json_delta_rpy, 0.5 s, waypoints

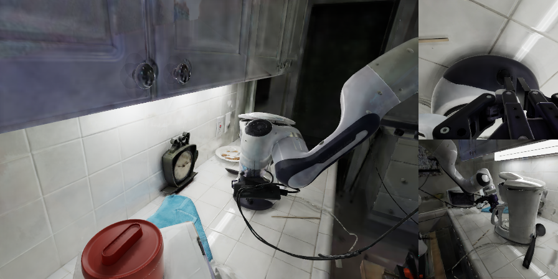R 551 -174 60, 11 -40 -91, 93 37 -5, 12. Camera 380 523 550, 41 -84 -36, -89 -46 4

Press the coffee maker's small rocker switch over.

{"arm": {"position": {"x": -9.0, "y": 42.0, "z": 64.2}, "rotation": {"roll": -4.3, "pitch": -0.2, "yaw": 1.5}, "grip": 0.80}}
